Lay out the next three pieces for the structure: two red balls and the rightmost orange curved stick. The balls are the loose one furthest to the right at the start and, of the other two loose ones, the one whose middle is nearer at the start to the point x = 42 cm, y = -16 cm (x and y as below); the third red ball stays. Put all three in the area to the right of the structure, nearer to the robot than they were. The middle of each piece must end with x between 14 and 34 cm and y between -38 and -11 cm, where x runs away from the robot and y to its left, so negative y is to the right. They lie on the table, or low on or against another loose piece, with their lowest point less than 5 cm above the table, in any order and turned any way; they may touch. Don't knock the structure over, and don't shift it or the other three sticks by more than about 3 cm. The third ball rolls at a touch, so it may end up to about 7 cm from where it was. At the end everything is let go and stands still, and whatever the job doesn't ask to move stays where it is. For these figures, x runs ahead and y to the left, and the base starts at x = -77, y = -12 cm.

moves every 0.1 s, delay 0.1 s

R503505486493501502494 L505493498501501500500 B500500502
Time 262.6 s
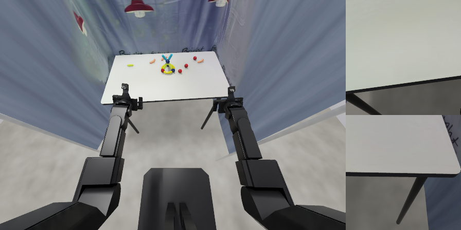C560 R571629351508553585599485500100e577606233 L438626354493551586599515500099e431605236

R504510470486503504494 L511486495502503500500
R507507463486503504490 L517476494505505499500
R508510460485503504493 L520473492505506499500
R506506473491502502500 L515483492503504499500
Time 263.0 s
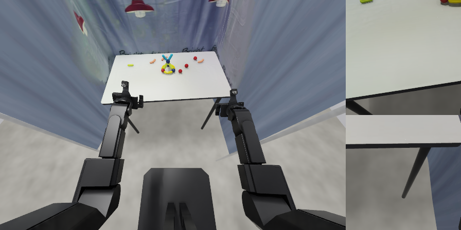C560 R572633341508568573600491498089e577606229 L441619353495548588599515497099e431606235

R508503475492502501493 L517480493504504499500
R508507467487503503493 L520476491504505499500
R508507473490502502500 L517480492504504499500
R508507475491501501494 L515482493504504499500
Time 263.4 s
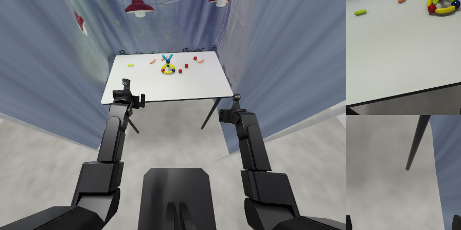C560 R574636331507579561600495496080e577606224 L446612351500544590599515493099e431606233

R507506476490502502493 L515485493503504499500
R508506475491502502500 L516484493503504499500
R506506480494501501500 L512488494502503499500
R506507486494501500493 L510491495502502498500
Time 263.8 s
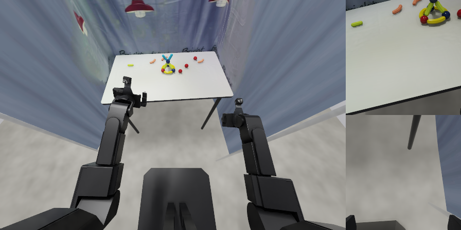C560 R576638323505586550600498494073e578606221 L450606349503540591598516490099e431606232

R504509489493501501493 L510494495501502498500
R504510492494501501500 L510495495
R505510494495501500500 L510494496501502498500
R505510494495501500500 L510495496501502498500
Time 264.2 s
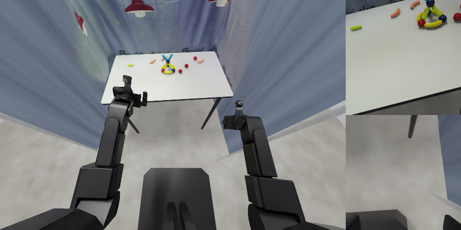C560 R576641319504590544600499493066e579606220 L451604348504539592598516489099e431606232

R505509494495501501500 L510496496501502498500
R505508495496501501500 L510496496
R505507496496501500500 L509496496501502499500
R504504498 L509498496
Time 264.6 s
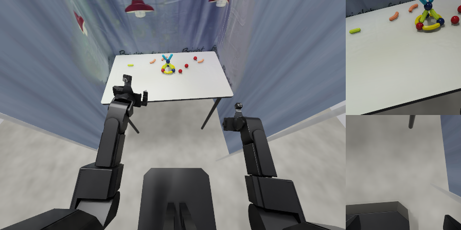C560 R577644317503592539600500492066e579606220 L452602348505538592598516488099e431606231

R503501501 L507499497
R503499502 L506500497
R503499502 L506499498
R503499502 L506499498
R503499502 L506499497
R502499502 L505500498
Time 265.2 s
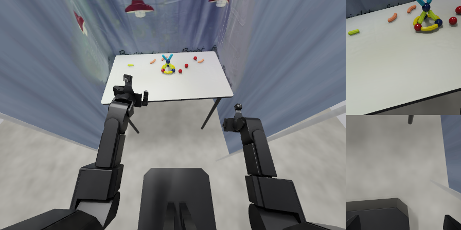C560 R578645316503593537600500492066e579606220 L453602348506538592598516487099e431606231

R500499502 L503501499
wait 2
B505499502
B510498503
B515498505
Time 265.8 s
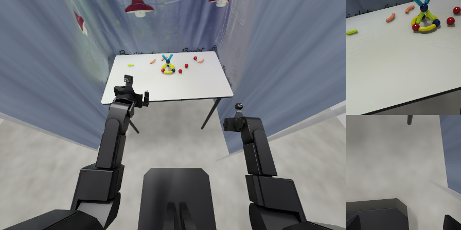C560 R578645317503593537600500492066e579605221 L454602347506538592598515487099e432606231

B519497506
B520497506
B520496506
B520496506
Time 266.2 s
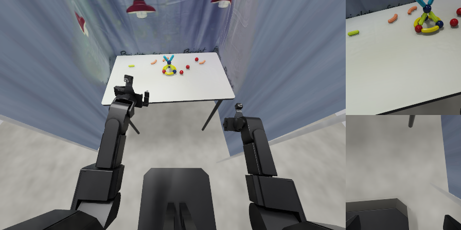C561 R576644315503593537600500493066e578604219 L452600344506538592598515488099e431605228

B520496506
B520496506
B520496507
B520496507
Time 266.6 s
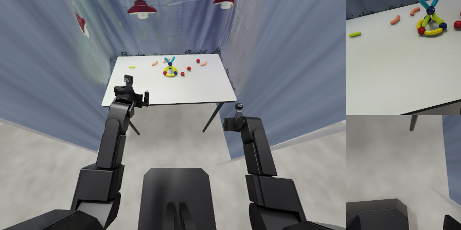C561 R580646314503593537600500493066e582607217 L456603343506538592598515488099e434607226

B520496507
B520496506
B520496506
B520496506
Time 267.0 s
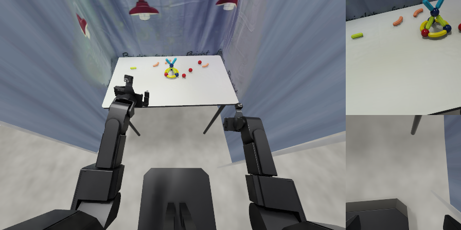C560 R578642317503593537600500493066e581603220 L454599345505538592598515488099e433604228

B520496506
B520496506
B520497506
B520497506
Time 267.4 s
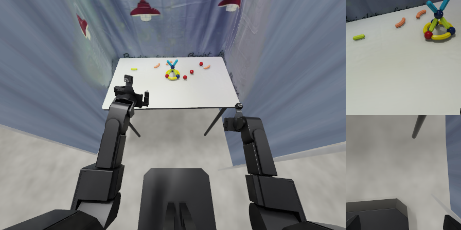C560 R579643317503593537600500492066e581604220 L455600347506538592598515487099e433604230

B520497507
B520496507
B520496507
B520496506
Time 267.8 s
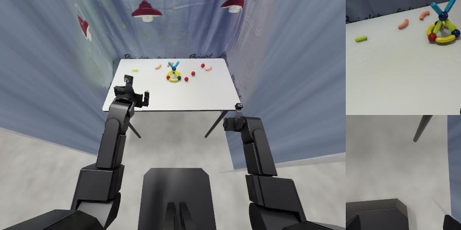C561 R580645316503593537600500492066e582606219 L456602346506538592598515487099e434606229

B520496506
B520496506
B520496506
B520496506
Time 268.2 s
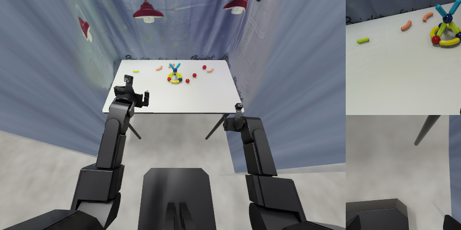C560 R579646314503593537600500492066e581607217 L455603344506538592598515487099e433607227

B520496506
B520496506
B520496507
B520496507
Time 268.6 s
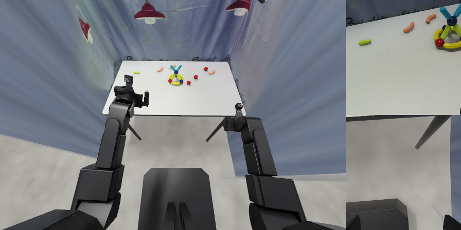C560 R578642317503593537600500492066e580602220 L454598346506538592598515487099e432603230

B520496507
B520496506
B520496506
B520496506
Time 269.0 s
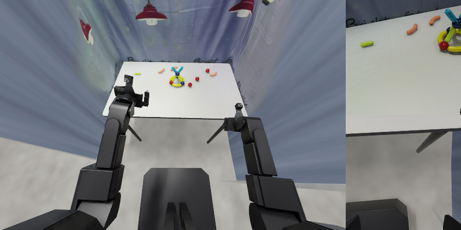C560 R580643315503593537600500491066e581604218 L456600346507538592598515487099e433605229

B520496506
B520496506
B520496506
B520496506
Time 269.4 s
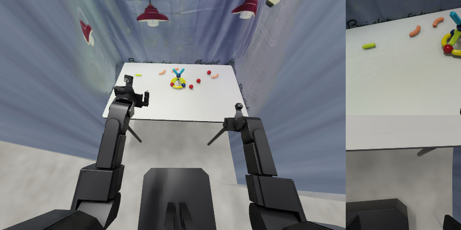C561 R581647313504593537600500490066e581608216 L458604345508538592598515485099e434608229

B520496507
B520496507
B520496507
B520496506
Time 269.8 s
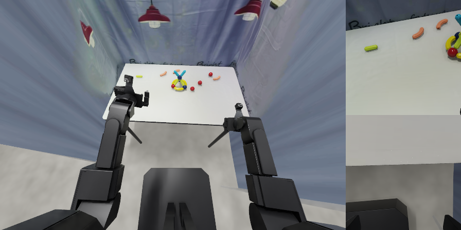C561 R577647314504593537600500491066e578607217 L454603344507538592598515486099e431608228

B520496506
B520496506
B520496506
B520496506
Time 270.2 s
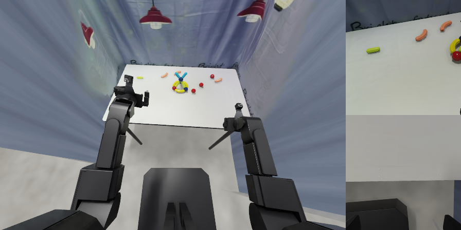C561 R583649316503593537600500494066e586610219 L458606343505538592598515489099e438610226

B520496506
B520496506
B520496507
B520496507
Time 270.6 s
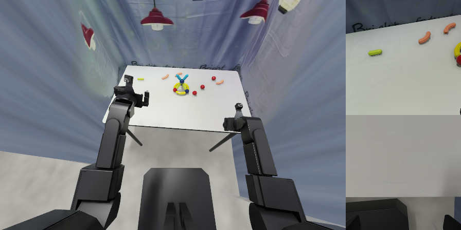C561 R585651313503593537600500493066e588612216 L461608341505538592598515488099e440612225

B520496507
B520496506
B520496506
B520496506
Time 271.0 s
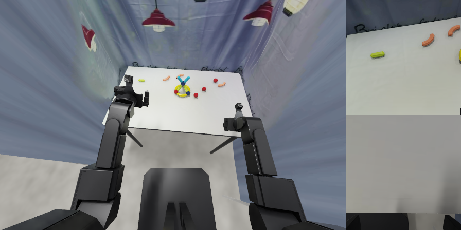C561 R581645318503593537600500492066e582606221 L457602348507538592598515487099e435606231

B520496506
B520496506
B520496506
B520497506
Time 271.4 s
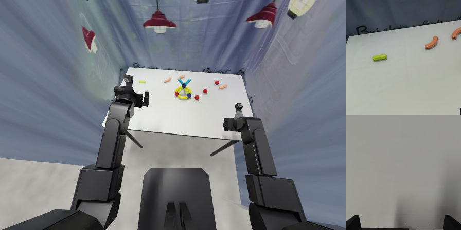C561 R578646314503593537600500492066e580607218 L454603344506538592598515487099e432607227

B520497506
B520497507
B520497507
B520497507
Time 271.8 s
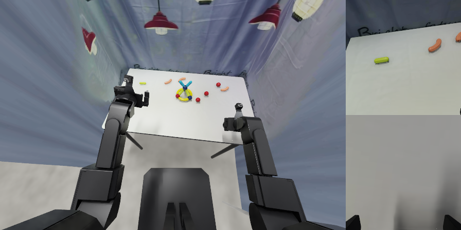C559 R580645318503593537600500492066e582606221 L456602348506538592598515487099e434606231

B520497506
B520498506
B520498506
B520498506
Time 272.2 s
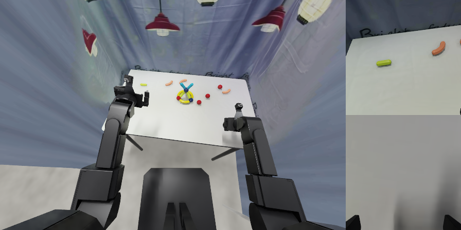C560 R582646316503593537600500492066e584607219 L458603345506538592598515487099e436607229

B520498506
B520498506
B521498506
B521498506
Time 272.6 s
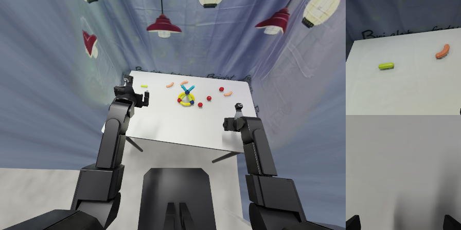C560 R577646318503593537600500492066e580607221 L454603347506538592598515488099e432608231

B521498506
B520498507
B520498507
B520498506
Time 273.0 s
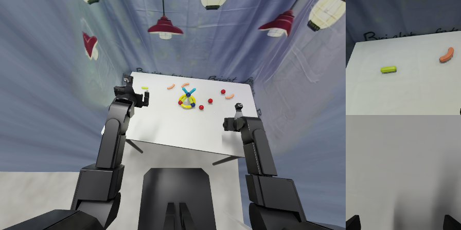C561 R580647316503593537600500492066e582608219 L456604345506538592598515487099e434608229

B520498506
B520498506
B520498506
B520498506
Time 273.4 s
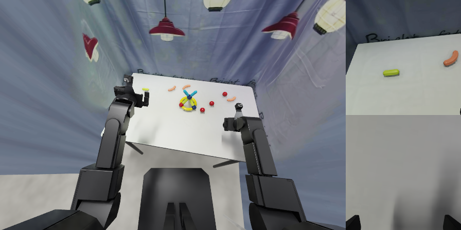C560 R585647314503593537600500492066e587608217 L461604343506538592598515488099e439609227

B520498506
B521497506
B521497507
B521497507
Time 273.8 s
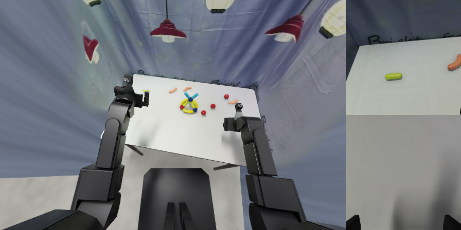C560 R578647315503593537600500492066e580608218 L454604344506538592598515488099e432608228

B521498506
B520498506
B520498506
B520498506
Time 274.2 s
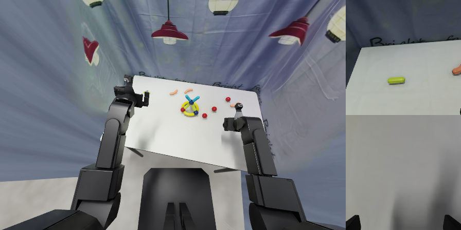C560 R581646316504593537600500491066e582606219 L457603346507538592598515486099e434607230

B520498507
B520498506
B520498507
B520498507
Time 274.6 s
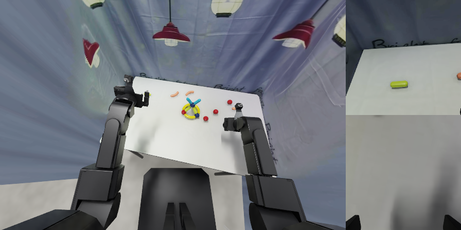C561 R578649313504593537600500491066e579610216 L455606344507538592598515486099e432611227

B520498506
B521498506
B521498506
B521498506
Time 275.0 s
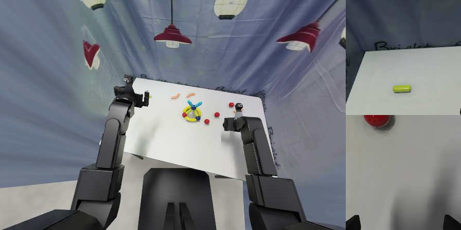C560 R581645321503593537600500492066e583606224 L457602350506538592598515488099e436606233

B521498506
B520498506
B520498507
B520497507
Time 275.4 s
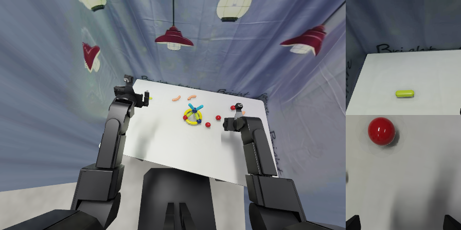C560 R579646314503593537600500493066e581607217 L455603342505538592598515488099e434607226

B520497507
B520497506
B521498506
B521498506
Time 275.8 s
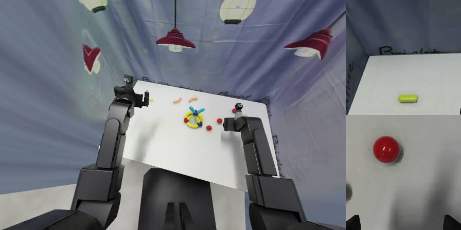C560 R581646315503593537600500491066e582607218 L458603345507538592598515487099e435607229

B521498506
B521498506
B520498506
B520498506
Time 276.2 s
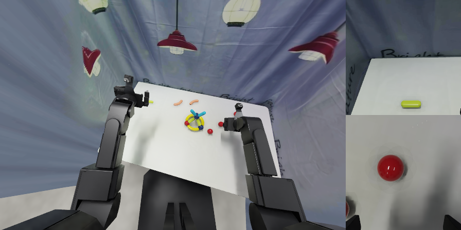C560 R580647316503593537600500492066e582607219 L456604345506538592598515487099e434608228

B515498505
B510499503
B506500502
hold
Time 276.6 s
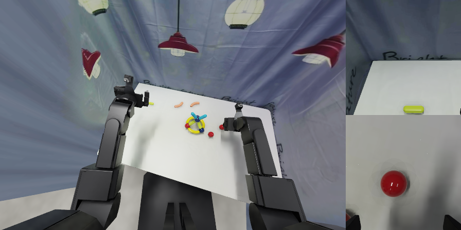C560 R579647314503593537600500491066e581607217 L456604344507538592598515487099e433608228

hold
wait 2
R497511501
R494523502
R493532503
